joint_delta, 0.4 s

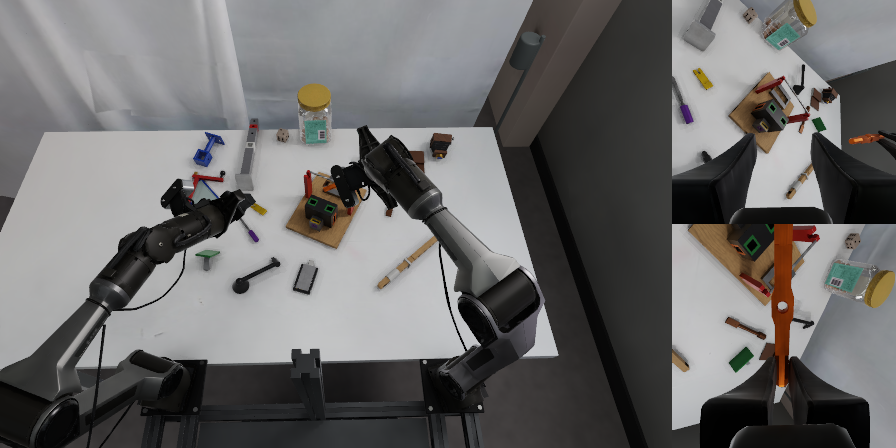R joints 18 94 -91 -19 64 -74, 377 -125 275, 56 0 -83, 77 36 52, 10. L joints -11 63 -45 -33 25 -22, 298 144 260, 69 -47 -55, 13 -67 73, 45. Camera -142 -38 951, 50 -1 -87, -1 -100 1

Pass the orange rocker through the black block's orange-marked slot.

R583479473367438584490 L522528437481562374500
